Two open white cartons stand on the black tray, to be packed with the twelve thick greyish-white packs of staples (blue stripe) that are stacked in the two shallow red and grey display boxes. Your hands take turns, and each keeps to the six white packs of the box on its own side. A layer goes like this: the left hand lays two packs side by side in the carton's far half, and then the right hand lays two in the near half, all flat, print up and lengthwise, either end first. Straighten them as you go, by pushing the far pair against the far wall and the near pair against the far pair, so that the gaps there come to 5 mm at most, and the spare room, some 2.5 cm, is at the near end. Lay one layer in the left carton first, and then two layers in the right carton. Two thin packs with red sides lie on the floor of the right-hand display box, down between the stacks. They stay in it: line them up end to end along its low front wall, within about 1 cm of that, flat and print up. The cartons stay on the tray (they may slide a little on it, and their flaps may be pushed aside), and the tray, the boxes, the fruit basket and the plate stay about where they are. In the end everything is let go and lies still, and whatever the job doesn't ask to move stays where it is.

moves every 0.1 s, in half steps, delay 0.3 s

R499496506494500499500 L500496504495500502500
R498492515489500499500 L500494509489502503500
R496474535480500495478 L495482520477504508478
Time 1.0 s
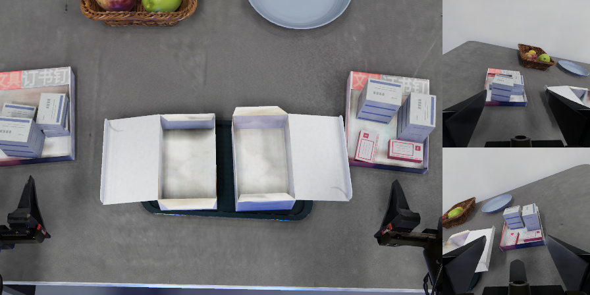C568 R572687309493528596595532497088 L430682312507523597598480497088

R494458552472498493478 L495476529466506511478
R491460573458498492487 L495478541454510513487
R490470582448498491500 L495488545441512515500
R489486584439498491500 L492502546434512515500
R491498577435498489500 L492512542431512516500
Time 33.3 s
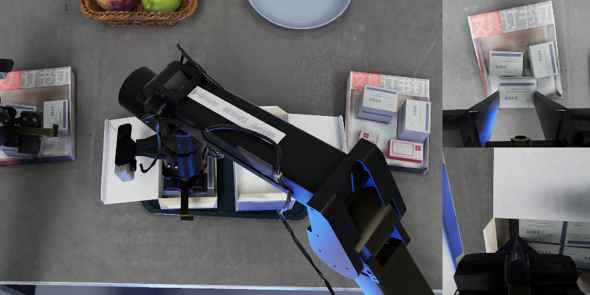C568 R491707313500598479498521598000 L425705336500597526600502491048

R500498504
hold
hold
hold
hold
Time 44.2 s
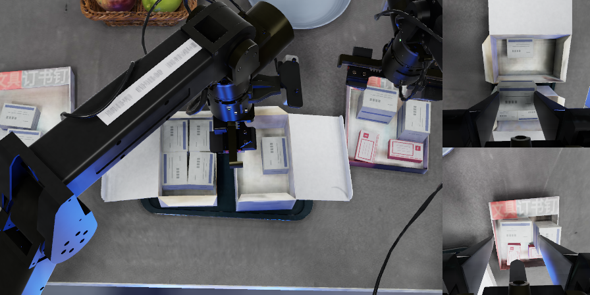C568 R566696350503599510598499481065 L513691329507600501502501400048

L504502500
L505502503
L503504502
L504504500
L503502499
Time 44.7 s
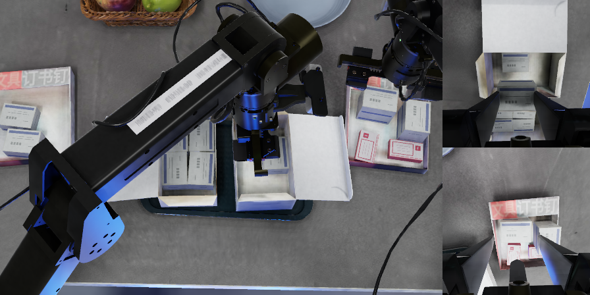C568 R566696350503599510598499481065 L516692328506600501503500400048

L504500500
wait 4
L502512501
L502524501
L499540502
L496546502
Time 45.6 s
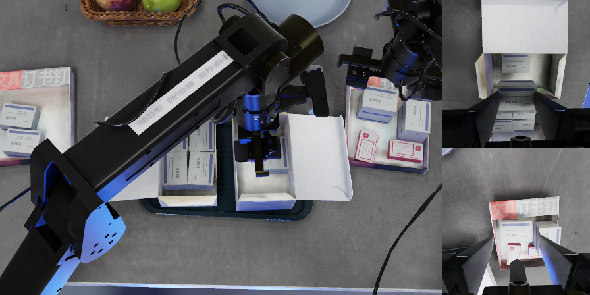C568 R566696350503599510598499481065 L516694328506600501504501400048

L498546503
L502542505
L502530505
L501522507
L499510506
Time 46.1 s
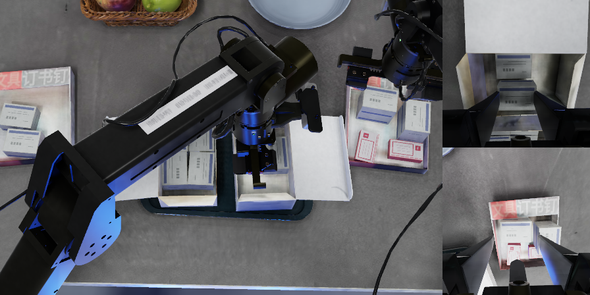C568 R566696350503599510598499481065 L516706327505600500504500400048

L498504503
L498502503
L498502503
L496502502
L496502502
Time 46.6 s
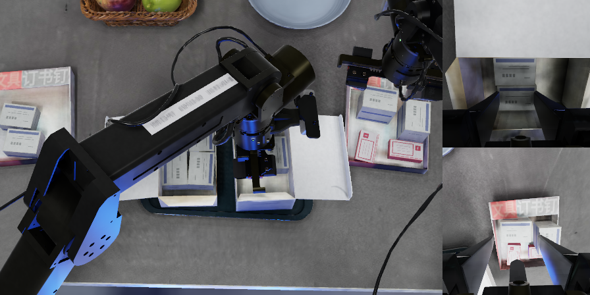C568 R566696350503599510598499481065 L516709328506600501504500400048

L498502503
hold
L498502503
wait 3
L499500502501502498514
L499500502501502498508
R500522500 L499484502
